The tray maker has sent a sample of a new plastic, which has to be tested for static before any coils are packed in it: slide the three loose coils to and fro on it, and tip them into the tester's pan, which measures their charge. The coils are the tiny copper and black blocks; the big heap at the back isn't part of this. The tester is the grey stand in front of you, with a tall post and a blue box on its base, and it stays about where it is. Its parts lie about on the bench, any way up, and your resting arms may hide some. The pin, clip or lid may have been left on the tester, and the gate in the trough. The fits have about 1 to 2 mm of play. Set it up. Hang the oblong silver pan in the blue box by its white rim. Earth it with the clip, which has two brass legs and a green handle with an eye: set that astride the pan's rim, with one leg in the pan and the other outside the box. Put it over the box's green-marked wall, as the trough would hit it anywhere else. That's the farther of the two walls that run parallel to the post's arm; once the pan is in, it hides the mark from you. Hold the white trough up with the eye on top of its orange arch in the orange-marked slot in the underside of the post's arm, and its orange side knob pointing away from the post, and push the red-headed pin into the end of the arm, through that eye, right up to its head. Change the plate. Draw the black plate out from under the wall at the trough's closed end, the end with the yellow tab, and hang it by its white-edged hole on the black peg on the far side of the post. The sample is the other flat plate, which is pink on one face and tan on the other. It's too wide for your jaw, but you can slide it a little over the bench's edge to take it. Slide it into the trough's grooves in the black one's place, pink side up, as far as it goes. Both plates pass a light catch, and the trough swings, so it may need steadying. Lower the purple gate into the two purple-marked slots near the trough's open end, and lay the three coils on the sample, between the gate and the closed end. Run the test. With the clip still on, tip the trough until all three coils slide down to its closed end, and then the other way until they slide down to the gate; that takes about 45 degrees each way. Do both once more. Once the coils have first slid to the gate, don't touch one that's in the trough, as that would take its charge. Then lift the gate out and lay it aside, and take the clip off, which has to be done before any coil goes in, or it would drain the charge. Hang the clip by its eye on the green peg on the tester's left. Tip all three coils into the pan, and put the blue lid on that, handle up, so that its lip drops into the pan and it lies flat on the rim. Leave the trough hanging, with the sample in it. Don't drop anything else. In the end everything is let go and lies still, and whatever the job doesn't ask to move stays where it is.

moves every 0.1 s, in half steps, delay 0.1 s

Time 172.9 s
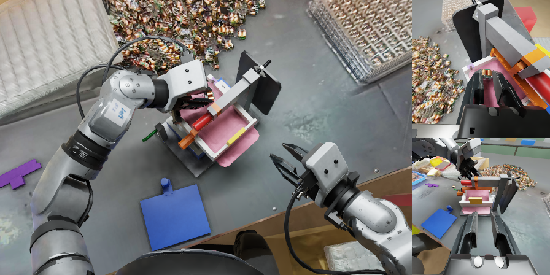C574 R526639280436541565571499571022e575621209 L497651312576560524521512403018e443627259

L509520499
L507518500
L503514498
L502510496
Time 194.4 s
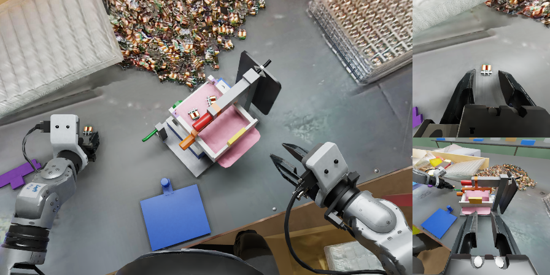C574 R526639280436541565571499571022e575621209 L428680299499568573600502500039e426637224

L499504506
L499500506
L499498506
L500498504
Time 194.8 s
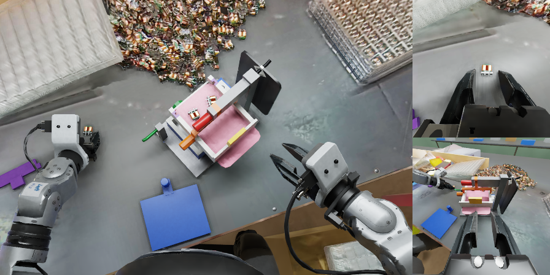C574 R526639280436541565571499571022e575621209 L428681300499568573600502500039e427637224

hold
hold
L499498503501500502461
L499500503501500502460
L499498503501500502474
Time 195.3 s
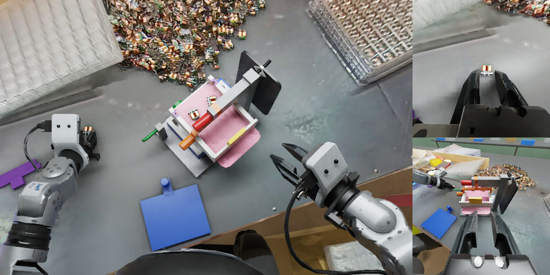C574 R526639280436541565571499571022e575621209 L428681300499568573600502500022e427637224

L499498503503500501483
L501498502502500499483
L501498502502500499483
hold
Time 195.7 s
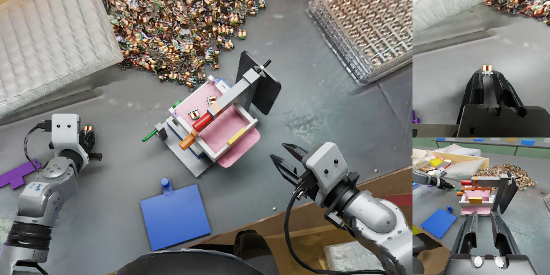C574 R526639280436541565571499571022e575621209 L428681300499568574600503500018e427637224

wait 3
L498484501
L498470501
L500458500
L500456500
